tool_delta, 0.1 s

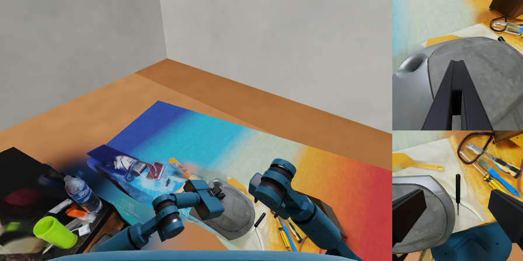R 242 670 309, 14 98 14, 70 0 -71, 71. L 87 705 370, 66 64 39, 50 1 -86, 0. Base. Camera 800, -1 68 73, 100 2 0

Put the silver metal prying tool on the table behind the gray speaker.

R501499504500500500460 L500500500 B500500500
